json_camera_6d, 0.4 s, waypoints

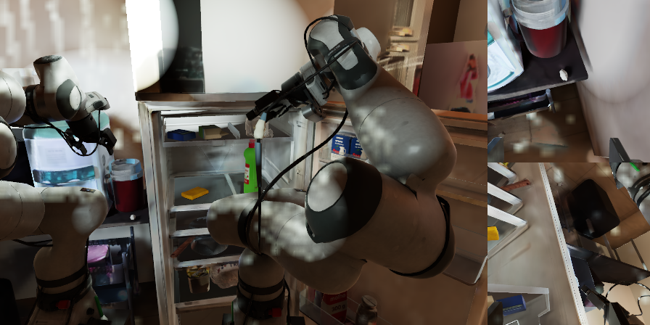R 30 -119 873, -77 49 40, -46 1 -89, 89. L -494 -29 1060, 3 68 74, 100 0 -5, 89. Camera 812, 0 -95 -30
{"right": {"position": [0.030, -0.119, 0.873], "rotation": [0.439, 0.871, -0.219, -0.458, 0.008, -0.889], "gripper": 0.089}, "left": {"position": [-0.494, -0.029, 1.060], "rotation": [0.029, -0.736, 0.676, 0.999, -0.002, -0.046], "gripper": 0.089}}

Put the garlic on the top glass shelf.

{"right": {"position": [0.023, -0.110, 0.861], "rotation": [0.455, 0.853, -0.258, -0.474, -0.013, -0.881], "gripper": 0.089}, "left": {"position": [-0.494, -0.029, 1.060], "rotation": [0.029, -0.736, 0.676, 0.999, -0.002, -0.046], "gripper": 0.089}}
